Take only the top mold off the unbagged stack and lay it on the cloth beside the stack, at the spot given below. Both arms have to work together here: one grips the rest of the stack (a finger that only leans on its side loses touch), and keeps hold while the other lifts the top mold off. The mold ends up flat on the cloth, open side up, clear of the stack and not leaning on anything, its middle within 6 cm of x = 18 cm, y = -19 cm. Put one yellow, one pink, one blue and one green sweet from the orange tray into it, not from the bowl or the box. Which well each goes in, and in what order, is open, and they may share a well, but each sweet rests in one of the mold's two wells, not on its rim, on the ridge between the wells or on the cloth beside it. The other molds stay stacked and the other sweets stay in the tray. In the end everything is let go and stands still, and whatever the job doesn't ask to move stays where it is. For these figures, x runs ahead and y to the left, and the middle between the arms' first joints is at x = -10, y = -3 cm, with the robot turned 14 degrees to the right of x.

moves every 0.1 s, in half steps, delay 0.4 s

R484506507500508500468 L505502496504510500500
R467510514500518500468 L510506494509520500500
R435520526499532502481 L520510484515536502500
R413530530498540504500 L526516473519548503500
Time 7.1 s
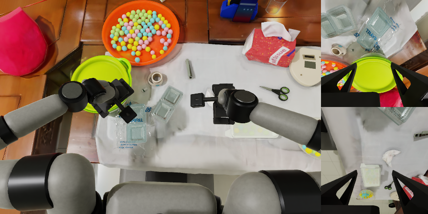C574 R546691298501600500503500600089e597605245 L454690304500600504427503432089e394603243

R387538536497546505500e427630604 L531518469523556504500e507486492
R374544533496548507500e401604605 L532518472523558504500e508484493
R371540527497534505500 L531512481527560506500
R364538528499532502500e372454599 L538506494530560503500
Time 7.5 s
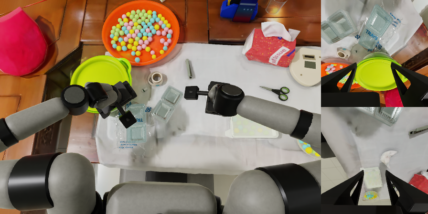C574 R537694305503600502525497597057e592615255 L458691302500599514413507451089e394603242

R360534526499524502500e357404597 L546520471524562502500
R367518529505518498500e352394585 L550528468521562503500
R409496548512512495500e382422556 L558538473523560504500e515520531
R440486533510500499500 L570544477521560503500e520528546
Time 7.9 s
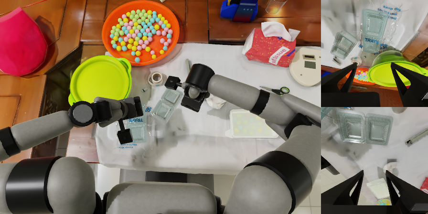C574 R519703308500600498545502589057e576625271 L464694298505595531401509491089e395603241

R475496504 L573546497520550504500
R494504494e482476504 L578542520520538502500
R499504493e481466501 L563544503507524499500
R497494501 L543536501503514499500
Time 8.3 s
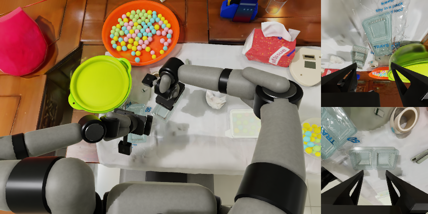C574 R501706312500600500551500586057e558615282 L474701291517591538404506529089e396607244

R490490506 L518518501502506501500e515512522
R495498497e493488501 L504510502e509498512
R500502496e493488501
hold
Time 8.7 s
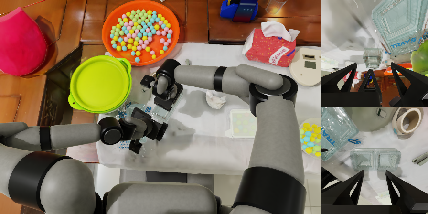C574 R500707313501600501551499586057e555612283 L488709293527587542414502550089e401617254

R498496504 L496502500
L496502500
hold
hold
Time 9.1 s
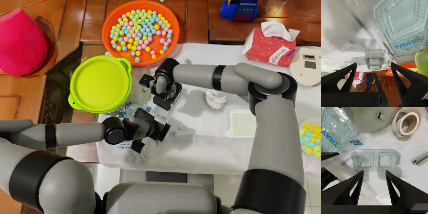C574 R500707312501600500551500586057e554610283 L489710293527586543414501552089e402618256

hold
hold
hold
R502518501 L504518509
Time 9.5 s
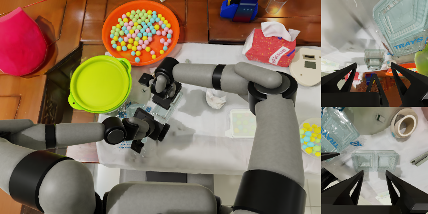C574 R499706312500600500551500586057e554610283 L489710293526587543414501552089e402619257

R499536502 L508536518
R499550502 L512542523
R498560495e472516505 L520538522
R499550497e472506505 L521528521
R497532501 L518524517
R489508508 L514512512
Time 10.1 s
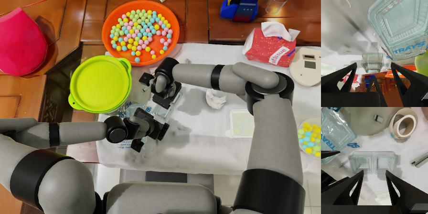C574 R499710314500600501552499586057e552611283 L488715295524587542414499551089e404621258

R496504500 L509502509
R499504497 L504496505
R499504497 L504498505
R499504497 L504498505
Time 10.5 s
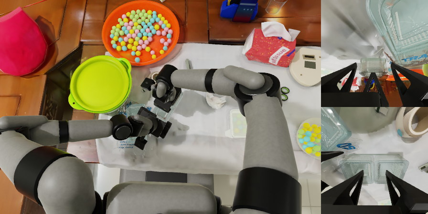C574 R500718313500600500552500586057e549614284 L490722298525587542414500551089e406626261

L504498505
L504496505
L503498504
hold
hold
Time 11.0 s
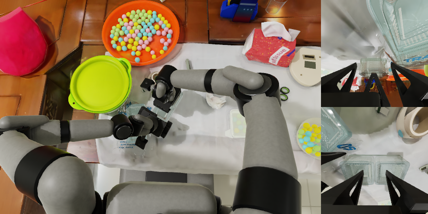C574 R499719313500600500551500586057e548614284 L491722298525587542414500551089e407627261

hold
R502500501500500500495 L501498503502500501495
R500500500500500500495 L503500504500500500495
R500500500500500500495 L503500504500500500495
R500500500500500500495e493492501 L499500502499500502495
R500500500500500500495e493492501 L496502498499500502495
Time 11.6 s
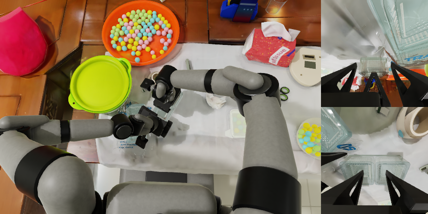C574 R499719313500600500551500586056e548614284 L491721298526587542414500551088e407627261

R501498498498500499495 L496502498499500502495
R499496502500500500495 L496502498499498502495
R500498500500500500495 L496502498499500502495
R500500500500500500495 L498500499500500500495
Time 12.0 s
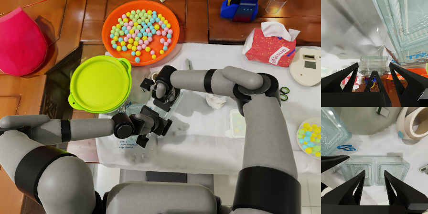C574 R499720312500600500551500586047e548614284 L492721299526586543414500552079e407627262

R498500499500500500495 L500500500500500500495
R498500499500500500495 L498502499500500500495
R502500501500500500495 L498502499500500500495
R502500501500500500495 L498502499500500500495
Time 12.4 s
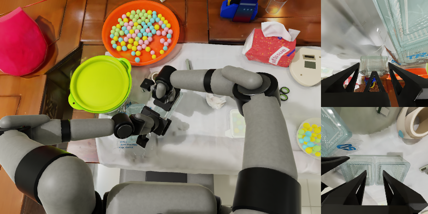C574 R499719313500600500551500586040e548614284 L492721299526586543414500552074e407627262

R502500501500500500495 L498502499500500500508
R502502501500500500495
R502502501500500500495
R500500500500500500495
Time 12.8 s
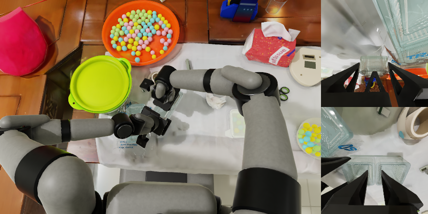C574 R499719313500600500551500586031e548614284 L492721299526586543414500551073e407627262

R501500498500500500495
R501500498500500500495
R500500500500500500492
R500500500500500500492
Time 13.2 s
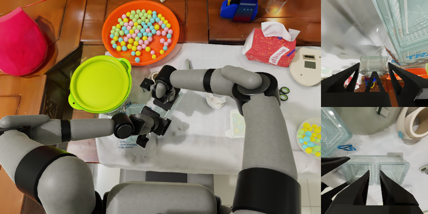C574 R499719313500600500551500586025e548614284 L492721299526586543414500551073e407627262

R500500500500500500493
hold
hold
R500488500
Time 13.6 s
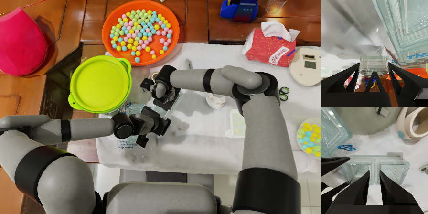C574 R499719313500600500551500586025e548613284 L492721299526586543414500551073e407627262

R500476500
R503464506
R508462514e493458496
R513464521500500500504e490456497
R514468528
R510484519
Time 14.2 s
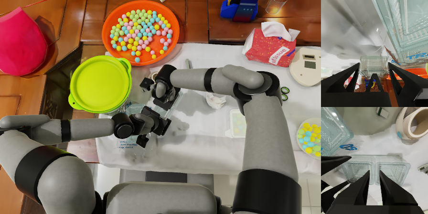C574 R499717313500600500551500586024e548611284 L492721299526586543414500551073e407627262

R506494510
R504498505
R503498504
R503498504
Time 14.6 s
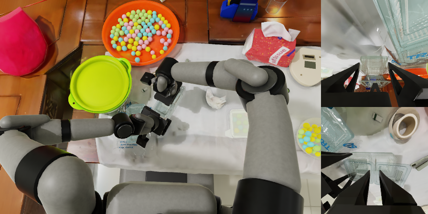C574 R501711316499600500550501586023e547605283 L492721299526586543414500552073e407628262

R503498504
R503498504
R503498504
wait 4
R518500492496498500500
R536500484493496501500
R560498474489494503500
R574500465486492504500
R574502461488490505500
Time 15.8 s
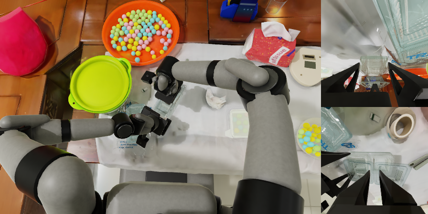C574 R501710317499600500550501586023e548604283 L492721299526586543414500552073e407628262

R567502457488488505500
R539512442493486505500
R519520437498484504500
R501540448499488502500
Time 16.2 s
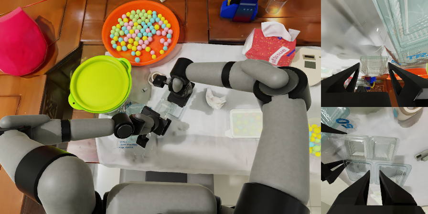C574 R514710311498600491546509588023e555600280 L492721299526586543414500552073e407628262

R493554467499492502500
R492562482
R491562484e500556512
R490548492e502548508
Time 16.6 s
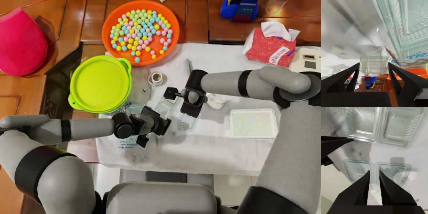C574 R523714299498599486536514592023e562599277 L492721299526586543414500552073e407628262

R490536492
R494518494
R492508498
R494504499
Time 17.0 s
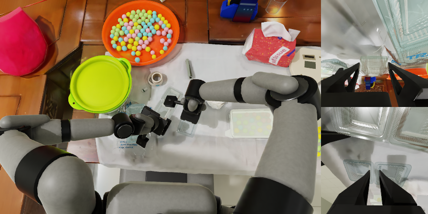C574 R522725297498599486535514593023e562606278 L492721299526586543414500552073e407628262

R494504499
R494504499
R492504498
R495502497
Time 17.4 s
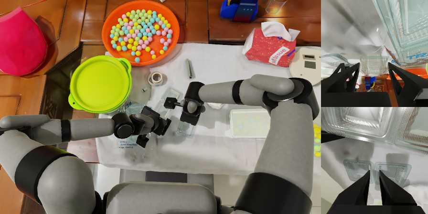C574 R522727297498599486535514593023e562609279 L492721299526586543414500552073e407628262

R496500498
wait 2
R498500499500502500528 L500500500500500500517
R498500499500502500528 L500500500500500500517
R498500499500500500518 L502498501500500500512
hold
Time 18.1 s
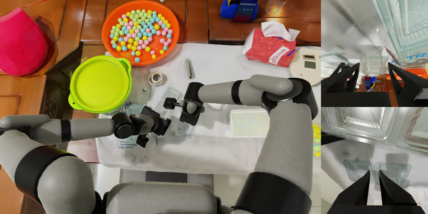C574 R522727297498599486535514593023e562609279 L492721299526586543414500552073e407628262

hold
hold
hold
R501482498 L496480491
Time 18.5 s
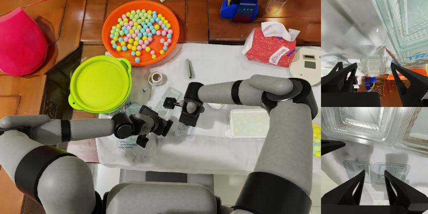C574 R522727297498599487535513593049e562609279 L492721299526587543414500551089e407627261

R501462498 L489462483
R510438508502496505500 L476450478500488500500
R526426523504492509500 L461450479501474503500
R544436540506482522500 L454460479499458502500
R561450547509474530500 L450466486499446502500
R582456550508468534500 L452470496498440499500
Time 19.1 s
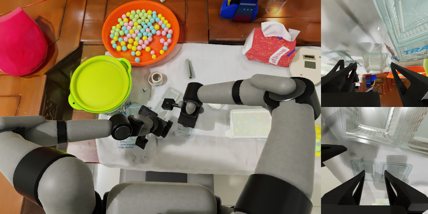C574 R521721295496599485533516593049e564604277 L490715297526586544413500550089e404623259

R586454555508466539500 L456474496493438496500
R589452558509466542500e564502446 L470470525493438492500e503488504
R589456554507464541500e555524462 L484464550493438487500e511492522
R585464545506466540500 L507454595498442483500
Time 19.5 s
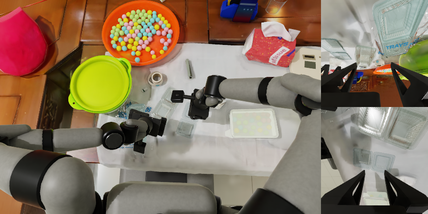C574 R529711303477596486512517598049e572594268 L481706296509585551401500517089e400618254

R585472533503466536500 L521454619496444477500
R566478525503470531500 L531458629495444472500
R556484519502476526500 L534466620492446473500
R539496508499482518500 L527480620492446473500e549542559
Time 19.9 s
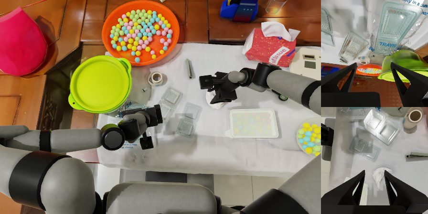C574 R545700316453587484482509598049e582596261 L477700304495588546404508473089e401619255

R526498507499488513500 L523488620491446470500e556544556
R506500501498492508500 L506508622493446471500
L499520623493444471500
L490546613490446472500
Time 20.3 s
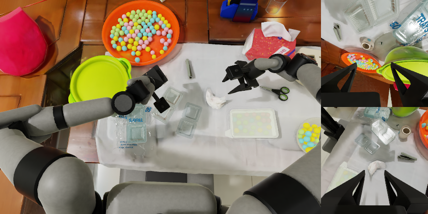C574 R556695321441578478466501594049e584605263 L481692328493590542422522442089e407625264

L489552611491448470500
L492544596494454474500
L497536580494462478500
L507524554495474484500
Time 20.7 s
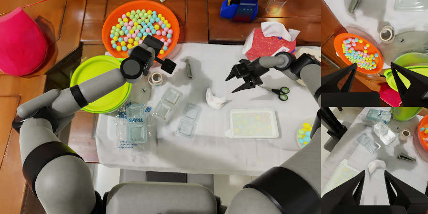C574 R558695322439575475462500593049e584609265 L480694355495593536456530415089e419635274

L508514539498482487500
L508506518499492493500
L508500507
L504500500
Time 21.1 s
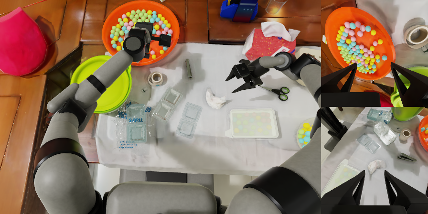C574 R558695322439575474462501592049e584609265 L475703375499595530492530405089e433643280

hold
L497502501503494495460
L496506500503486490460
L489512499504470484460
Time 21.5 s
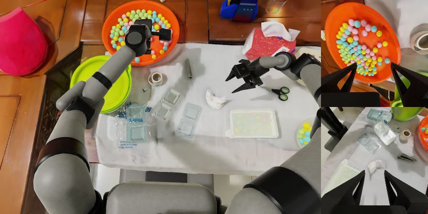C574 R558695322439575474462501592049e584609265 L476704377500595530497530405089e437644282

L482516499504458480479
L484522496507452474495
L489522494509450471500
L488524493507452472500
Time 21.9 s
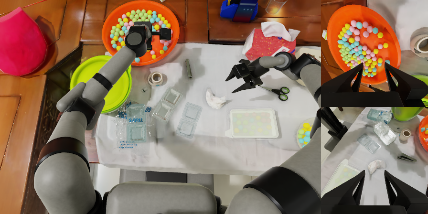C574 R558695322439575474462501592049e584609265 L476704377502595532504532405048e437646281

L485526494506454473500
L489524499504464480500
L496524500502472483500
L496530507502480488500
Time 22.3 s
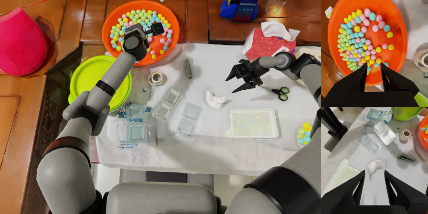C574 R558695322439575474462501592049e584609265 L470708378506591540545534417034e440655277

L492536514500484491500
L499540511498492495500
L509528512
L511512509
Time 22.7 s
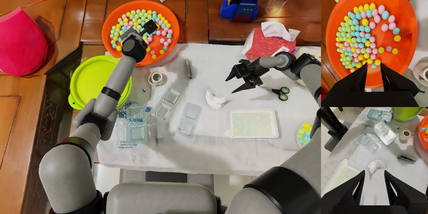C574 R558695322439575474462501592049e584609265 L468711379507589546565531431034e445660275

L505502503
hold
hold
hold
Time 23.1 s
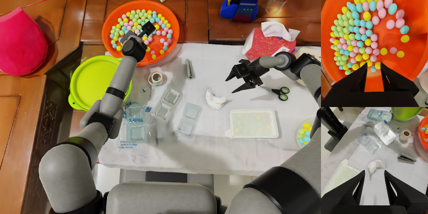C574 R558695322439575474462501592049e584609265 L467718380507589545568528433034e449661275

hold
L497500510
L496502516
L498510515
L502516513
L506518510
L504514509
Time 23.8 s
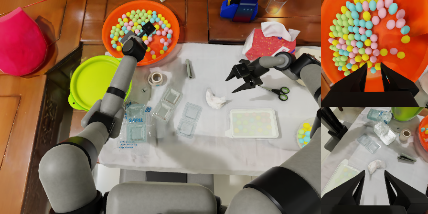C574 R558695322439575474462501592049e584609265 L467718382508589545569528433034e450660276

L503510511
L503508511
L502506508
L501504507
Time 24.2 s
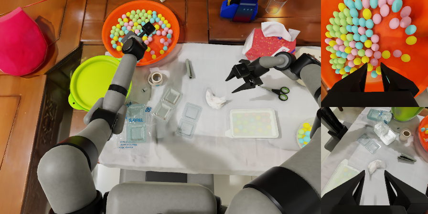C574 R558695322439575474462501592049e584609265 L467722383508589544569527433034e452659278

L499500506
L497500505
L498498504
L498498504
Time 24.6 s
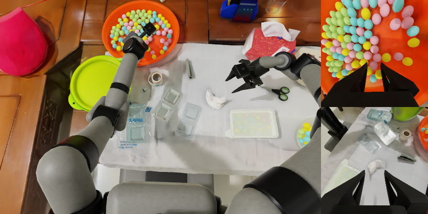C574 R558695322439575474462501592049e584609265 L468724385509589544569526433034e455657280

L496498503
L496498503
hold
hold
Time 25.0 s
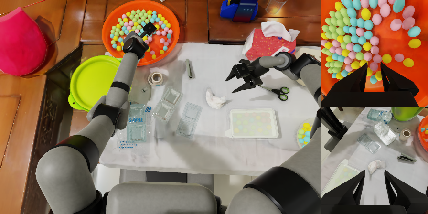C574 R558695322439575474462501592049e584609265 L468725385509589544569527433034e455656280

hold
hold
hold
L500500500502500501477
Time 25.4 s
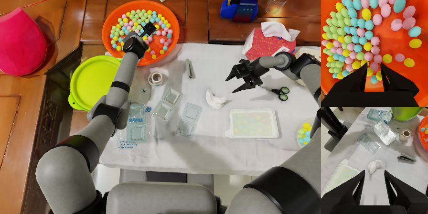C574 R558695322439575474462501592049e584609265 L468724385508589545569527433034e455656281

L500500500502500501477
L501502498500502500487
L503500499500502500492
L503500499500500500492
L500500500500500500492
L500504496
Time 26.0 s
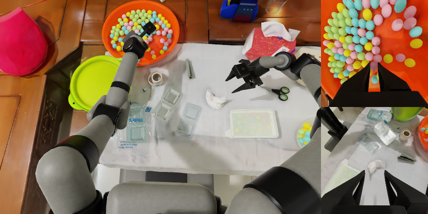C574 R558695322439575474462501592049e584609265 L468724385508589545569528433019e455656281

L499508493497500501490
L498504492
L499496493
L500490491
L499486490
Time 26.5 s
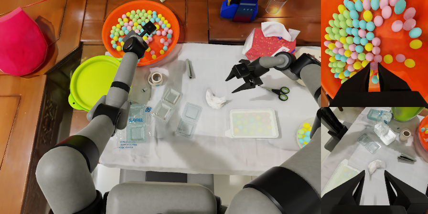C574 R558695322439575474462501592049e584609265 L468724386508588546569528433019e455656280

L498480487
L497474485
L504466477497506501490
L509460471496514503490
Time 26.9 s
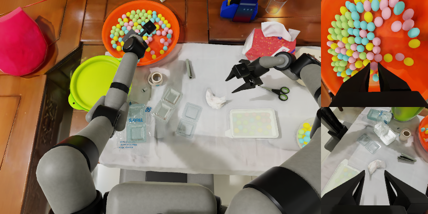C574 R558695322439575474462501592049e584609265 L467721385507588546568530433019e453657279

L526460446493528505490
L534460425490536510490
L558478399488548514490
L569494387486554517490
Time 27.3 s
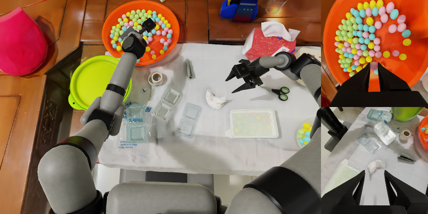C574 R558695322439575474462501592049e584609265 L468714383508588546565530431019e448659277

L576498382488558518490
L575492386488558518490
L574490390489558519490
L578490392490560518490
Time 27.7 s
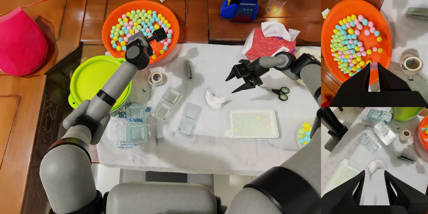C574 R558695322439575474462501592049e584609265 L479707366514592537539529413019e435658272

L583494391490560518490
L582496390490560518490
L584498389490560518490
L592494391490562515490
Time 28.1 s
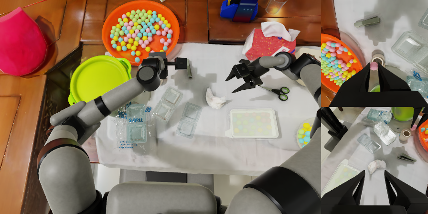C574 R558695322439575474462501592049e584609265 L497707341515596522496523403019e428652272

L585500401490556515490e553464536
L576506412492552514490e559466535
L551528441493540512490
L535542462495530509490
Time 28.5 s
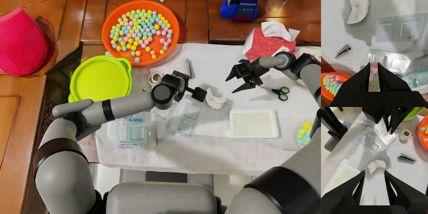C574 R558695322439575474462501592049e584609265 L515708315509599507448510415019e432646276

L513554477494516506490
L505556482495510504490
L503548490e515504502
L505538491e512500502
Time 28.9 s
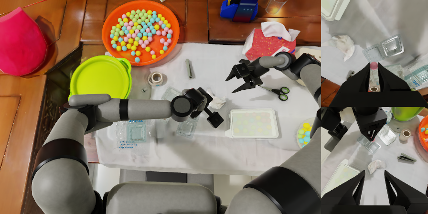C574 R558695322439575474462501592049e584609265 L527710303503600503426504432019e440642280

L503518495
L503504499
L502502496
L502502496
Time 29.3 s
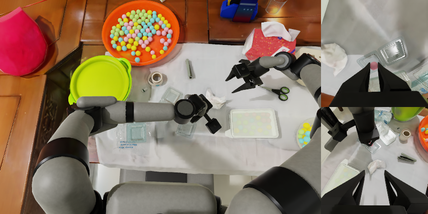C574 R558695322439575474462501592049e584609265 L527721300499600500423500437019e443645280

L502502496
hold
hold
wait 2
L501500498500500500520
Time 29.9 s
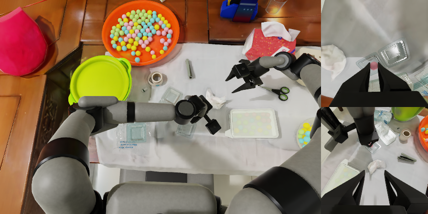C574 R558695322439575474462501592049e584609265 L527722300500600500422500437019e444645280

L500500500500500500520
L500500500500500500515
hold
hold
hold
